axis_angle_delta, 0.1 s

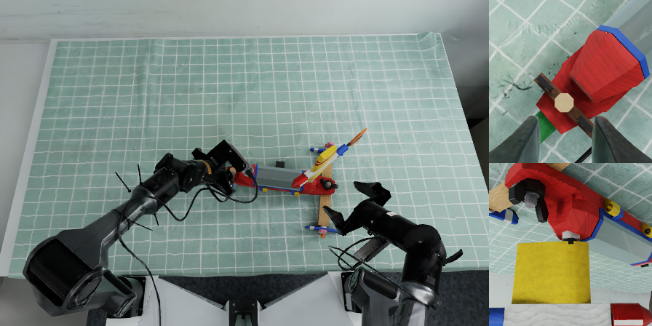R 200 -241 166, 59 40 -70, -58 81 -3, 93. L 293 41 117, 31 -38 -87, -78 -62 -1, 29. Camera 6 0 928, 36 -1 -93, -2 -100 0

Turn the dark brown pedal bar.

right rotation: -0.35 -0.84 -0.42 0.1; gripper: 9.4
left position: 0.5 -0.3 -1.0; rotation: -0.69 0.72 -0.02 0.7; gripper: 2.8
